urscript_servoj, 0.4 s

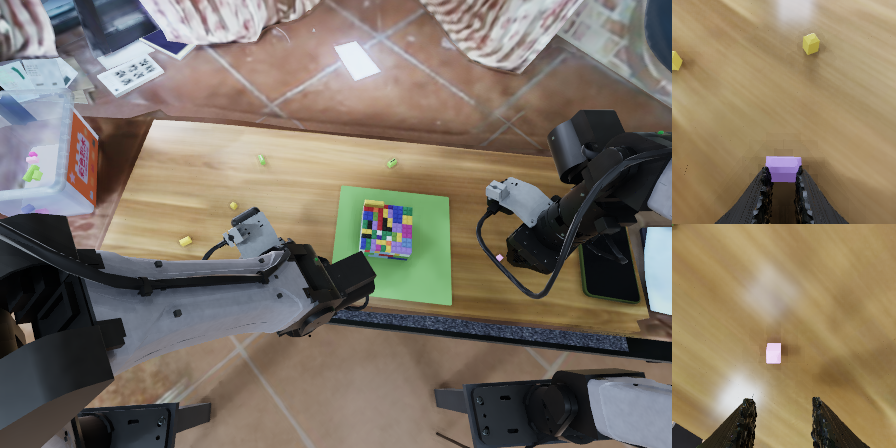R joints -1 82 48 -57 0 -40, 218 -313 46, 0 1 -100, 61 -79 -1, 30. L joints -63 116 62 -47 -52 -101, 253 106 14, 65 45 -61, 54 -84 -4, 14. Camera 55 -2 550, 41 -5 -91, -6 -100 3
servoj([-0.0184, 1.4248, 0.8462, -0.9918, -0.0073, -0.6897]) # right
rq_move(174) # right
servoj([-1.1057, 2.0197, 1.0839, -0.8204, -0.9094, -1.7618]) # left
rq_move(217) # left

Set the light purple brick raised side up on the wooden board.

rq_move(177) # right
servoj([-1.0927, 2.0214, 1.0862, -0.8099, -0.9883, -1.7650]) # left
rq_move(255) # left
